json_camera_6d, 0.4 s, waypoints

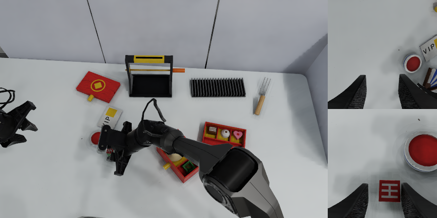R -163 139 834, -60 36 71, 8 -86 50, 36. L -367 62 715, 20 25 95, 72 -69 3, 35. Camera 827, 0 -50 -87
{"right": {"position": [-0.163, 0.139, 0.834], "rotation": [-0.795, -0.363, -0.486, 0.085, -0.859, 0.504], "gripper": 0.036}, "left": {"position": [-0.367, 0.062, 0.715], "rotation": [-0.664, -0.675, 0.322, 0.720, -0.693, 0.033], "gripper": 0.035}}

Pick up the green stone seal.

{"right": {"position": [-0.167, 0.133, 0.835], "rotation": [-0.786, -0.375, -0.492, 0.101, -0.863, 0.496], "gripper": 0.037}, "left": {"position": [-0.316, 0.020, 0.720], "rotation": [-0.711, -0.550, 0.437, 0.591, -0.805, -0.051], "gripper": 0.040}}
